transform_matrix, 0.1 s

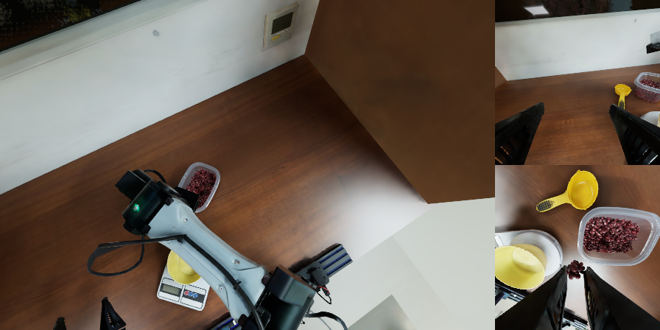R 346 -73 143, 5 2 -100, 66 -75 2, 21. L 242 228 175, 99 -8 -11, -9 -99 -9, 96. Camera 229 -204 718, 26 -14 -95, -48 -88 0
right matrix: 0.750 0.659 0.053 0.346 0.659 -0.752 0.024 -0.073 0.056 0.017 -0.998 0.143; gripper: 0.021
left matrix: 0.103 -0.091 0.990 0.242 -0.096 -0.992 -0.081 0.228 0.990 -0.087 -0.111 0.175; gripper: 0.096

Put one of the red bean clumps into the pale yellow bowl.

right matrix: 0.723 0.684 0.091 0.279 0.678 -0.729 0.093 -0.031 0.130 -0.006 -0.992 0.144; gripper: 0.019
left matrix: 0.102 -0.092 0.991 0.242 -0.096 -0.992 -0.082 0.228 0.990 -0.087 -0.110 0.175
